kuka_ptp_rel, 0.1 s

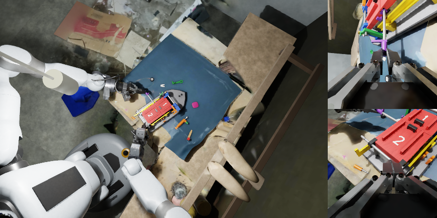R joints 20 68 -111 111 89 19 43, 402 64 66, 56 54 -63, 70 -71 0, 0. L joints -2 -27 88 -88 6 -14 -24, 513 223 61, 67 -61 -43, -53 2 -85, 10. Camera 463 -40 1087, 8 11 -99, 81 -59 0

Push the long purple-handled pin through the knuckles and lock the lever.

L: PTP_REL {A1 0.05, A2 -0.19, A3 -0.02, A4 -0.21, A5 -0.11, A6 0.39, A7 -0.01}
L: GRIP(0.0)
